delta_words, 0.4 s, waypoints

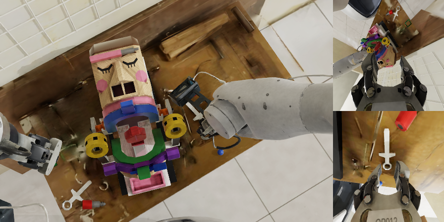R 107 1100 259, -12 99 12, 73 0 68, 35. L -215 726 124, 19 98 2, -93 17 33, 62. Camera 1114, 0 97 26, 100 0 0

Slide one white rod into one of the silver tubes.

R right 0 tipaway 0 close 28 L right 0 open 1
